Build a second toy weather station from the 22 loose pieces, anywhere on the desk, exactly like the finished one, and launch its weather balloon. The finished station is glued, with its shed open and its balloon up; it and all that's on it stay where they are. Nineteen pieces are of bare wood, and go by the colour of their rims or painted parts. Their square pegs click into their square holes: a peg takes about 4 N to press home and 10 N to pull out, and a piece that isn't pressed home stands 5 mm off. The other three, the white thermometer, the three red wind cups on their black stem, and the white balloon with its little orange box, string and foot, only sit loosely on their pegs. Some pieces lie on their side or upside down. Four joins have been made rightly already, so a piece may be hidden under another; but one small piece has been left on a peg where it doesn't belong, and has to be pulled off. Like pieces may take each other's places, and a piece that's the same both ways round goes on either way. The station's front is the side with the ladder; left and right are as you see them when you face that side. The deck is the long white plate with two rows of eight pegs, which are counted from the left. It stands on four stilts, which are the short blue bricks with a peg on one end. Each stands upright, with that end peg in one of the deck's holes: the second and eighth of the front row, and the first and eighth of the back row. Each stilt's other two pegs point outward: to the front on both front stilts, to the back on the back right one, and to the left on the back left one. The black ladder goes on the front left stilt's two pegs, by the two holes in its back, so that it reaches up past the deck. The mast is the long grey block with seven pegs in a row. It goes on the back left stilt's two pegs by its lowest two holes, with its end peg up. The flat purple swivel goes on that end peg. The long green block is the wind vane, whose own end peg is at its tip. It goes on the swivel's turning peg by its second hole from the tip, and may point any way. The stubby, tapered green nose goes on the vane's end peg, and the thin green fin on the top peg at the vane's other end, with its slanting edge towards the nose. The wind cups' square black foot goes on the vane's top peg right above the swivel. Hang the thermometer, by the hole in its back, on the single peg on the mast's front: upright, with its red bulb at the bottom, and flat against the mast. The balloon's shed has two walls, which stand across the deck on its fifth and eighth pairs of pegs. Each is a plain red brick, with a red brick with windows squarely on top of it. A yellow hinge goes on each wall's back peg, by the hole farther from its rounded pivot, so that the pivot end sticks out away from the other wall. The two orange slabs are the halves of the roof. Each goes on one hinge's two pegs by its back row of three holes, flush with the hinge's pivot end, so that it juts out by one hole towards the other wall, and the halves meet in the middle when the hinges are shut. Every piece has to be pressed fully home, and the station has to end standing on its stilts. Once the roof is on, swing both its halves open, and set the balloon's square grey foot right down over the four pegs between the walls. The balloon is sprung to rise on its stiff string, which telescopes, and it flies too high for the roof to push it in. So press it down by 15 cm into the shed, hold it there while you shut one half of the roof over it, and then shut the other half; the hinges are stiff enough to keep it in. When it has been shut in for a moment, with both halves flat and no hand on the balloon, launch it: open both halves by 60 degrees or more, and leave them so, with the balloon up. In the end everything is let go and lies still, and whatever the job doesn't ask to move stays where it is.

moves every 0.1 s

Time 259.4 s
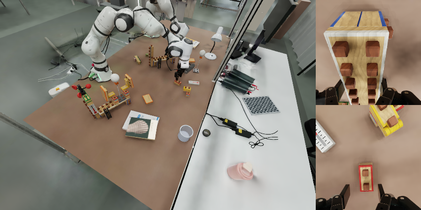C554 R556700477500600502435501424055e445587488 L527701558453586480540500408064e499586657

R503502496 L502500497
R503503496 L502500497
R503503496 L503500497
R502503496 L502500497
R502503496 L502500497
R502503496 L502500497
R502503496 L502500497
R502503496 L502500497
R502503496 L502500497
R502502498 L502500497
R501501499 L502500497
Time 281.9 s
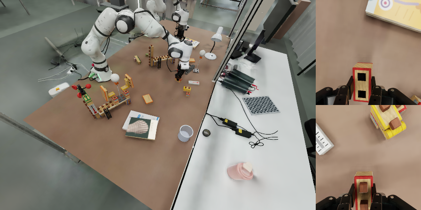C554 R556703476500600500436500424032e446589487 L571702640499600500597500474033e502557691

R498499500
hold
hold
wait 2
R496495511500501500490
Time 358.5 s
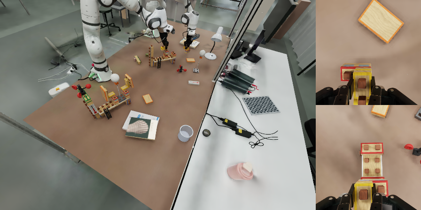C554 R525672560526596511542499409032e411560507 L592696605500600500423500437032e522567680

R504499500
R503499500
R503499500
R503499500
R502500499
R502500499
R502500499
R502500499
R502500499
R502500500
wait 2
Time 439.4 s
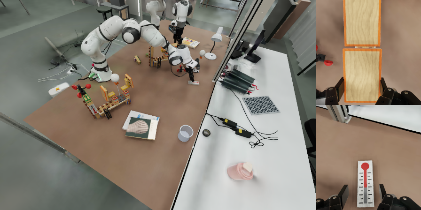C554 R593704481550586495491500400060e453604487 L552670567499600500461500592064e518567679

L499504499
L499504498
L499504498
L499503498
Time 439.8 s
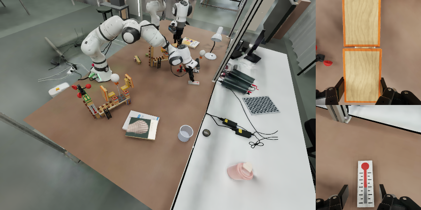C554 R593704481550586495491500400060e453604487 L552670567499600500461500592064e518567679

L499503498
L500503498
L500503498
L500503498
L500503497
L500503497
L500503497
L499503497
L499503497
L499503497
L498503497
L498503497
L498503498
L499503499
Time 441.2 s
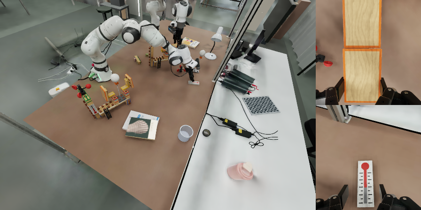C554 R593704481550586495491500400060e453604487 L552671566499600499461500592064e518567678

L500503500
hold
L500501501
hold
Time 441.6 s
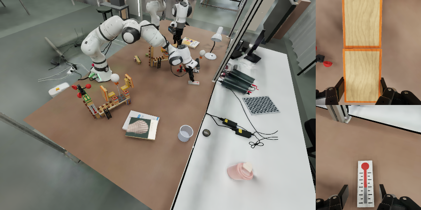C554 R593704481550586495491500400060e453604487 L552672566499600499461500592064e518568678

L501500501
hold
L502500500
L501500500
L501501499
L500501499
L500502500
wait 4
L500503500
L500506500
L500511500
L500516501
L499519501
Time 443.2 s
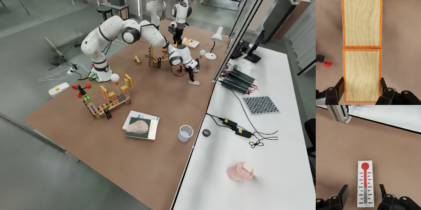C554 R593704481550586495491500400060e453604487 L552672566499600499461500592064e518568678

L499522501
L499521501
L499519501
L499517501
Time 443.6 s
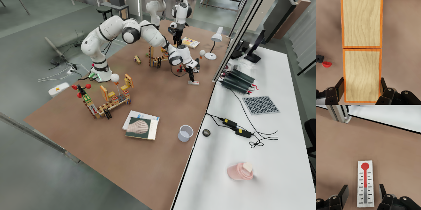C554 R593704481550586495491500400060e454605487 L552674566499600499461501592064e518568678

L499517501
L499517501
L499517501
L499511501
L500505500
L500502500
L500499500
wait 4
R505507499
R509514499
R513521499
R516526499
R516525499
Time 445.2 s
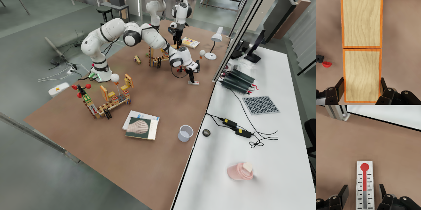C554 R596709481550586495491500400060e455610487 L552674566499600499461501592064e518568678

R516522499
R513515499
R511510499
R508505500
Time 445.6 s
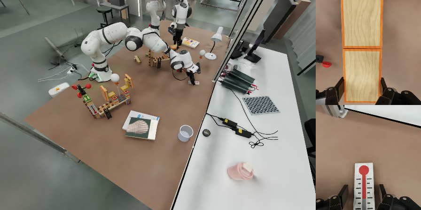C554 R599715480550586495491500400060e457618487 L552674566499600500461500592064e518568677

R505502500
R503501500
hold
R501501500501500501460
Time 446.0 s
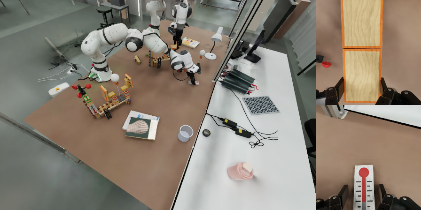C554 R600715480551586495491500400059e457619487 L552674566499600500461500592064e518568677

R500501500501500501460
R500501500501500501460
R500501500500500501460
R500501500500500501464
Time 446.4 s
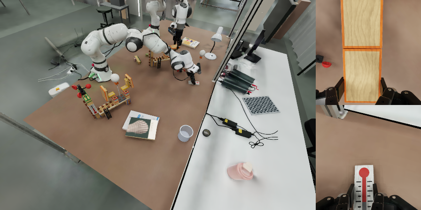C554 R600715480551586495491500400036e457619487 L552674566499600500461500592064e518568677

R500501500500500501464
R500501500500500501464
hold
hold
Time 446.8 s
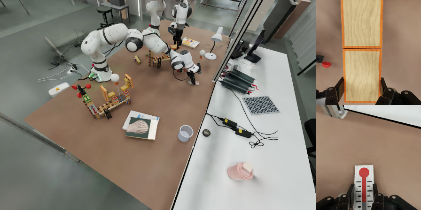C554 R600715480550586495491500400036e457620487 L552674566499600500461500592064e518568677

hold
hold
R500497500
R500493501
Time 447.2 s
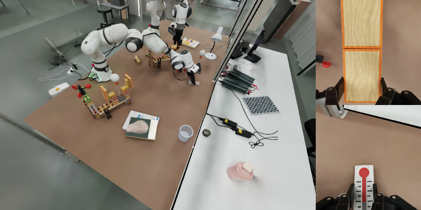C554 R600715480550587495491500400036e457620487 L552674566499600500461500592064e518568677

R500486500
R499479500
R498475501
R497472501
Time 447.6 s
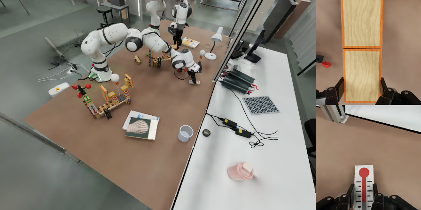C554 R601711480551586495491500400036e457619487 L552674566499600500461500592064e518568677

R495475501
R494480501
R492487501
R492493501
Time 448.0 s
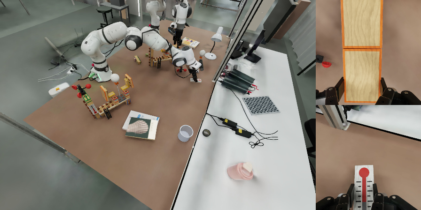C554 R602706480551586495491500400036e457616487 L552674566499600500461500592064e518568677

R491496501
R491496501
R491496501
R491496501
R491496501
R491495501
R492495501
R492496501
R491498501
